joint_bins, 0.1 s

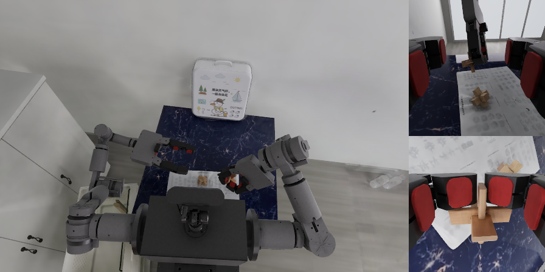R joints 29 115 55 96 -95 -79 -31, 322 -131 71, 0 60 -80, 46 71 53, 1. L joints -123 -81 95 -74 -96 102 76, 388 67 230, -21 -97 -14, -97 22 -6, 106. Camera -156 -29 1333, 54 2 -84, 4 -100 1

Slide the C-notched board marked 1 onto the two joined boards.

127 126 133 123 122 134 138 0 128 128 128 128 128 128 128 255
